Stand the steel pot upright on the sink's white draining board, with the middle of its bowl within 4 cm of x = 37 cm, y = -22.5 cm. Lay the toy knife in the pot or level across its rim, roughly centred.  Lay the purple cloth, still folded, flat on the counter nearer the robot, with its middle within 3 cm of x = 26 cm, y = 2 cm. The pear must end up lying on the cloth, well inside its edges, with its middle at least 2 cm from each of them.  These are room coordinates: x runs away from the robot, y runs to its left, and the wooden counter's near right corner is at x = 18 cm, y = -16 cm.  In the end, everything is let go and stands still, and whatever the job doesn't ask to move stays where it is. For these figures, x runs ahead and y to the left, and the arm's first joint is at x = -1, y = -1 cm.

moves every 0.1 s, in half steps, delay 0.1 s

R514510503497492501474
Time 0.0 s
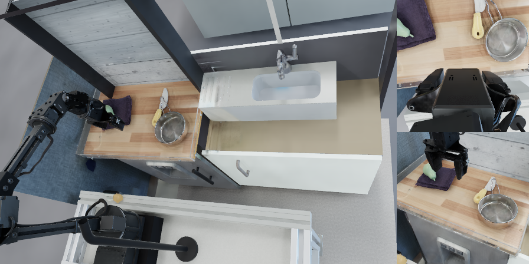C558 R381645333506600505403505526056

R527516507497488503474
R550538514494478504485
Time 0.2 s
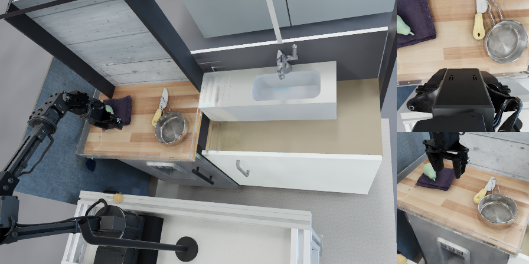C558 R382646334506600505402505520039

R572554519495470502500
R572566517494480504500
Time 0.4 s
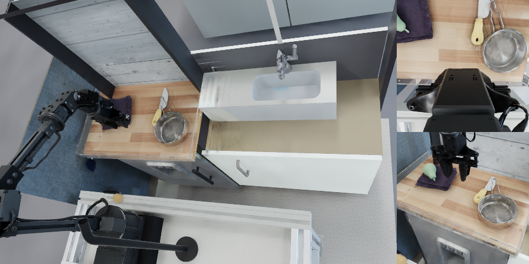C558 R387649335504600505400504506031

R564572512494490504500
R538560507494498504500
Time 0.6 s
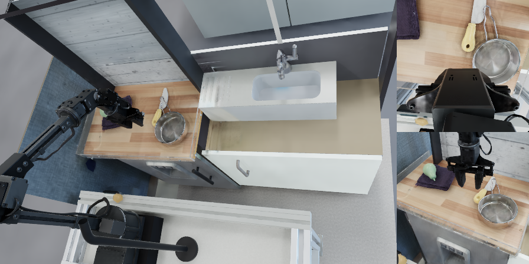C558 R393656337503600504400503498031

R517544500492506506500
R505524498494504504500
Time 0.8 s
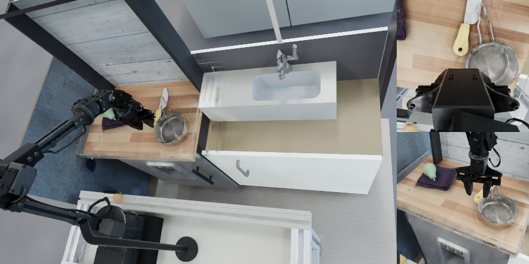C558 R396661338501600501400501497031

R504508501
hold
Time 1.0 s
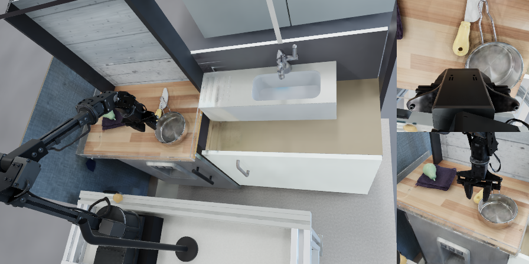C558 R396664337500600499400500497031

R503498503
R503498503
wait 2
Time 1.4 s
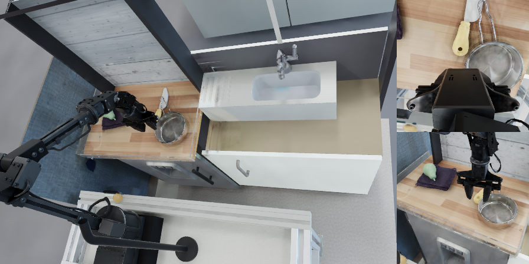C558 R396664337500600499400500497031

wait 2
R504516499
R503530497
